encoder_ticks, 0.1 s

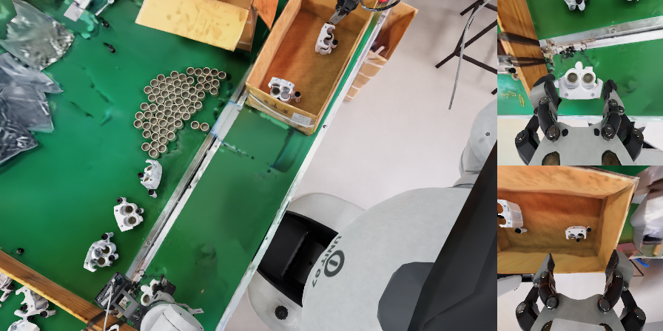R joints -18 8 10 -95 -11 -9 56, 345 -583 207, 28 -9 -95, 18 -97 14, 100. L joints 78 -40 -55 -120 56 41 -69, 352 278 113, 41 11 -90, -4 -99 -14, 81. Camera 239 22 926, 11 -17 -98, -85 -53 0
1840,2140,2163,966,1924,1945,2690,100,2941,1593,1427,679,2681,2517,1258,81

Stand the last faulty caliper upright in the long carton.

1841,2140,2164,966,1924,1945,2692,100,2939,1593,1428,679,2684,2519,1260,50
